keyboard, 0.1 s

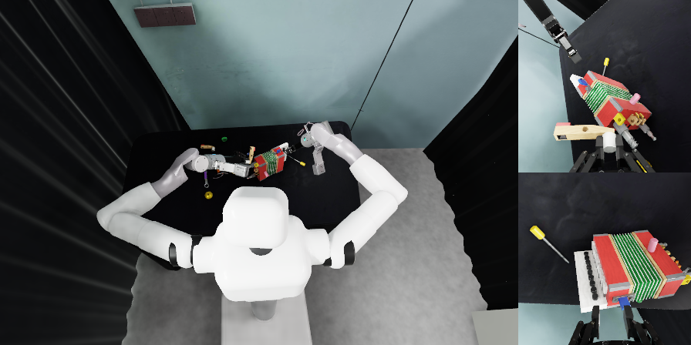R 142 1069 701, -39 88 26, -82 -20 -54, 29. L -56 1037 624, 66 64 40, -15 63 -76, 15. Camera 1278, 0 88 48, 100 0 0

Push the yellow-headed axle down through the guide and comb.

R> d5 f5 w1 l1 L> a3 f4 s1 k1 q1 l1 x15
